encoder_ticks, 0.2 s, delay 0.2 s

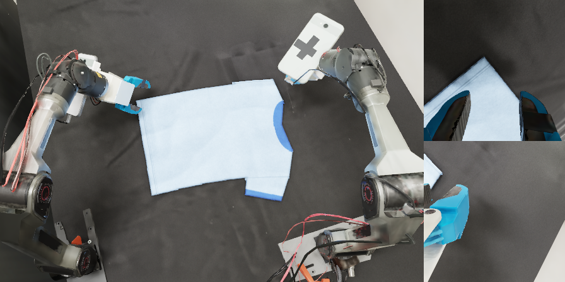R joints -16 95 -78 11 45 82, 462 -274 112, 55 11 -83, 67 -66 35, 37. L joints 63 105 -81 -17 56 71, 429 164 68, 24 -29 -93, 84 -41 35, 55. Camera -23 -18 952, 33 -1 -94, -6 -100 -1
1861,3129,1159,2177,2555,2981,37,2760,3238,1127,1850,2680,2859,55

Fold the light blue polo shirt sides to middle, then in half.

1937,3202,1073,2193,2597,2889,44,2779,3257,1112,1791,2689,2789,56
